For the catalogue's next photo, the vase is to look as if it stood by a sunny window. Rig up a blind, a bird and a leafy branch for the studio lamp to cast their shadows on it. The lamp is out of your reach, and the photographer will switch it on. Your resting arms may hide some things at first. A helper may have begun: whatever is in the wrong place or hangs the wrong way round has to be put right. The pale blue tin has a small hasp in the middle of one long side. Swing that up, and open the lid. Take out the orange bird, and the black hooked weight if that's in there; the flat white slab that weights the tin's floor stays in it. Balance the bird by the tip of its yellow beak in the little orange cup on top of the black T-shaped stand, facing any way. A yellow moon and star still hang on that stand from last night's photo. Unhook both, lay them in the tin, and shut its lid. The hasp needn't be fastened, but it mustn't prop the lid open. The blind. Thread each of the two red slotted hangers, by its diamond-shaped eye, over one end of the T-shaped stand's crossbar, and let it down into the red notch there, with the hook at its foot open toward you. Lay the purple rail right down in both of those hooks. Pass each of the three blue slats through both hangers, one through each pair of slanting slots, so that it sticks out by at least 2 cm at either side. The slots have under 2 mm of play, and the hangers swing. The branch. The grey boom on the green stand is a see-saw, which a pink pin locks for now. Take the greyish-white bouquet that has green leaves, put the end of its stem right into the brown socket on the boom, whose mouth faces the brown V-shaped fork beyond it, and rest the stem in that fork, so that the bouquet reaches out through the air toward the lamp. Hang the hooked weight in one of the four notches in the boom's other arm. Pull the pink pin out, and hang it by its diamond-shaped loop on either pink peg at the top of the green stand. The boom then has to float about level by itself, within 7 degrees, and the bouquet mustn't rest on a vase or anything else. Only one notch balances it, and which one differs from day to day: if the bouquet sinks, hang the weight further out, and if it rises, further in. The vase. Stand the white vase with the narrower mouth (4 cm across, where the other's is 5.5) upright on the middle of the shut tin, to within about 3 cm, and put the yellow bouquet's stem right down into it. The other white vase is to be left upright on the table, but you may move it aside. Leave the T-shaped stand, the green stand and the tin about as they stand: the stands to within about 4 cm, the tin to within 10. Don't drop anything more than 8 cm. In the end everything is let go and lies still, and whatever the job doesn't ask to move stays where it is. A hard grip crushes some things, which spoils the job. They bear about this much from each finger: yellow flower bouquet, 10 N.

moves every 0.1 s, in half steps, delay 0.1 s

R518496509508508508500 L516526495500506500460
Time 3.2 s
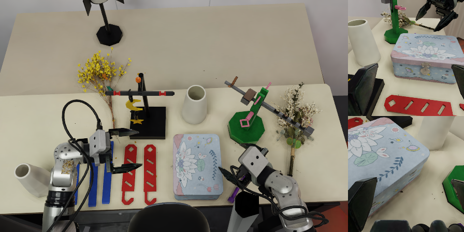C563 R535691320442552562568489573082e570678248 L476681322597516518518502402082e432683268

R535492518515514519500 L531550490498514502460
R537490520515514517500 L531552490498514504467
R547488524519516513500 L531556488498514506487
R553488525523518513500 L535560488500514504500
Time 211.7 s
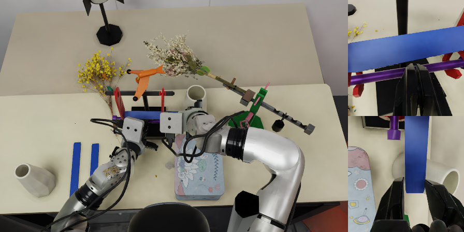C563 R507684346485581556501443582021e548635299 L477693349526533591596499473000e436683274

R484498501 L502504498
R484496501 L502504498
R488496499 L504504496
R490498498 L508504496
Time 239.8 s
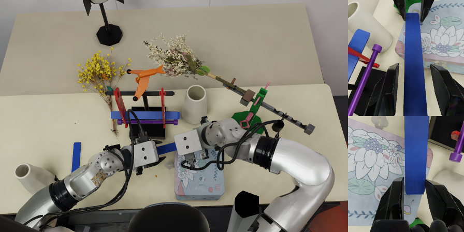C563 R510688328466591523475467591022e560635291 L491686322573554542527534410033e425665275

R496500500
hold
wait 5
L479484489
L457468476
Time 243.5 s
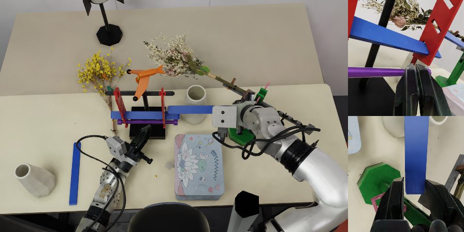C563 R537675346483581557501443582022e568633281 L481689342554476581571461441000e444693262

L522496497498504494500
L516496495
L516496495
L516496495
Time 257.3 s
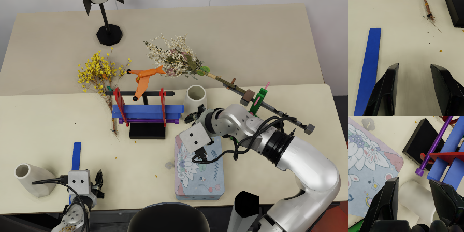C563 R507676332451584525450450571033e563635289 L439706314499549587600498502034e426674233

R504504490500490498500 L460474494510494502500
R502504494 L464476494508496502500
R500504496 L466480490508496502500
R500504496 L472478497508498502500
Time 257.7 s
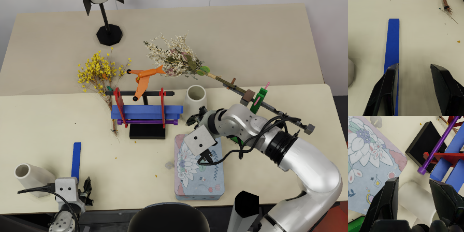C563 R508676331451584523445449567033e564635288 L432707309496551586600498506034e426669228

R500504496 L476478501510498502500
R500504496 L480478503510498504500
R498502496 L482478503510498502500
L484480503508498502500
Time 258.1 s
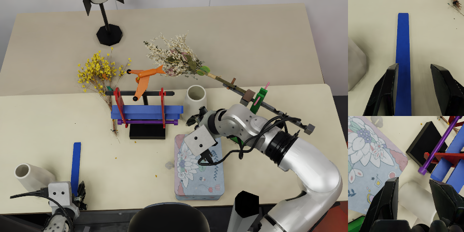C563 R508677331451584523445450567033e564635288 L428707306495552585600499507034e426667226

L482480503508498502500
L484480503510498502500
L488478507510500502500
L491478512510500502500
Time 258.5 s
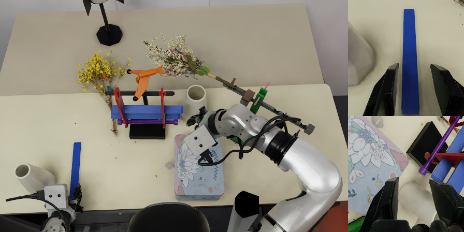C563 R508677331451584522445450567033e564635288 L426708305493553584600499508034e427666224

L495478512510500504500
L497478512510500502500
L497478512510502502500
L499478512510502502500
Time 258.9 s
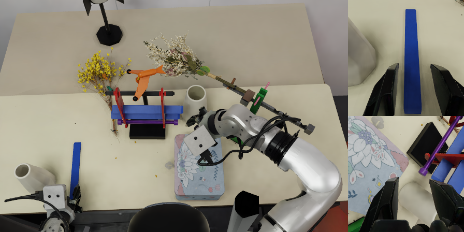C563 R508677330451584522445450567033e564635288 L425707305493553584600499509034e427666224

L499482510508500502500
L500488506
L500494504
L500496502
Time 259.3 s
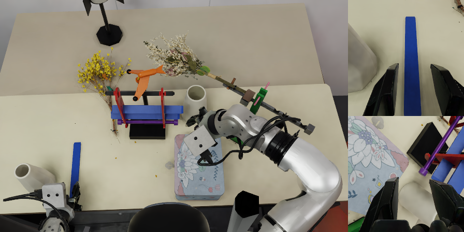C563 R508677330451584522445450567033e564635288 L425705306493550586600500508034e427666224

hold
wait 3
L498518502
L498530504
L498540502
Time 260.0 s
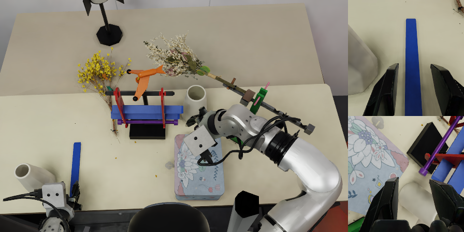C563 R507677330451584522445450567033e564635288 L425706307492549587600501508034e427667225

L500540498
L502532496
L502528496
L502524498
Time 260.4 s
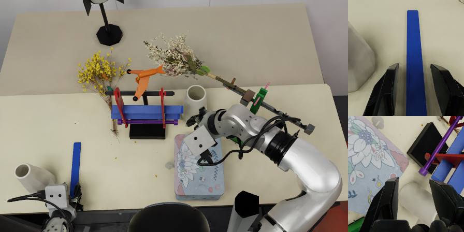C563 R507677330451584522445450567033e564635288 L425711307492549587600501509034e428670226

L502522500
L502522500
L502522498
L504516498
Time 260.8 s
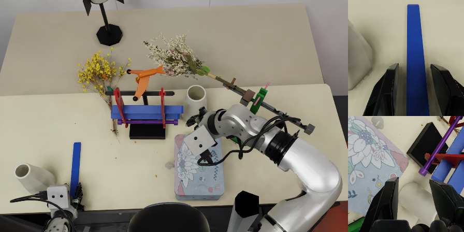C563 R507677330451584522445450567033e564635288 L424714307492549587600501509034e428672226

L504510498
L504506498
L502504498
L504504498498500498466
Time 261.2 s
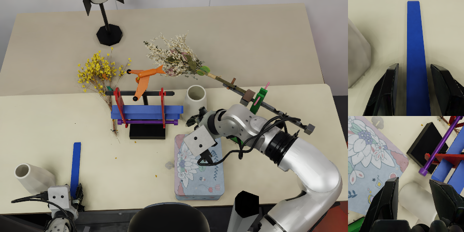C563 R507677330451584522445450567033e564635288 L424715307492550586600501509034e428673227

L504504498498500498466
L504504498498500498480
L504504498498500498480
L504504498498500498480
L502504498
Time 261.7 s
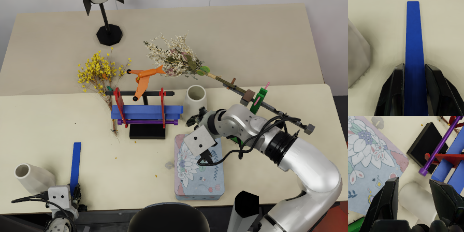C563 R507677330451584522445450567033e564635288 L425715307492549587600501509021e428673227

L502504498
hold
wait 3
R502500500 L500472500
L500442500
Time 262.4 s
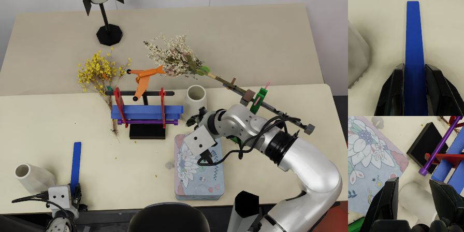C563 R507677330451584522445450567033e564635288 L425715307493550586600500509021e428672226

L512420505508508504490
L523410517520514505490
L545432518528524507490
L559454519532532510490
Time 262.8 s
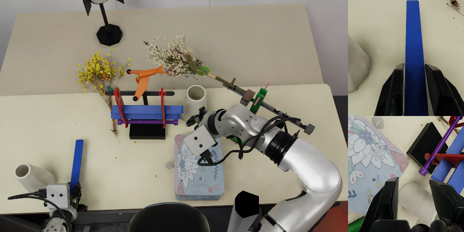C563 R508677330451584522445450567033e564635288 L429706306498549587600500503021e427667225

L567468517533538514490
L572476512531540514490
L570478512531538516490
L570480512529538515490
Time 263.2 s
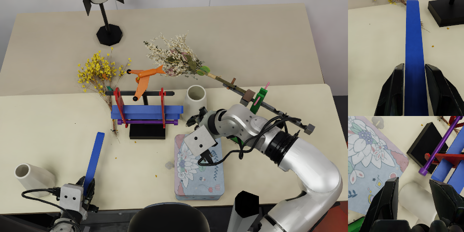C563 R508677330451584522445450567033e564635288 L441701308515535592598506482021e428669224

L571480514527540515490
L571482514527540515490
L571482518525540515490
L571484520525540517490
